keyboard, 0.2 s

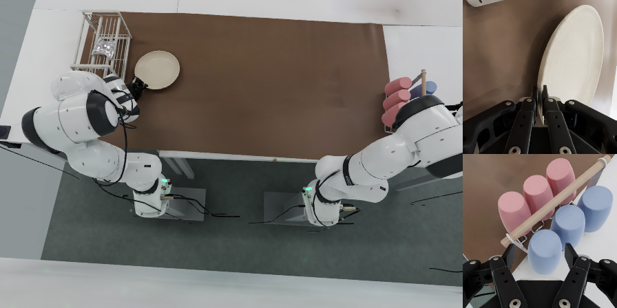R 851 972 478, -43 81 40, 78 11 61, 71. L -423 1144 705, 38 66 65, 32 -75 58, 8. Camera 1168, 0 95 30, 100 0 0

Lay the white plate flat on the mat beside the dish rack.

L> x7
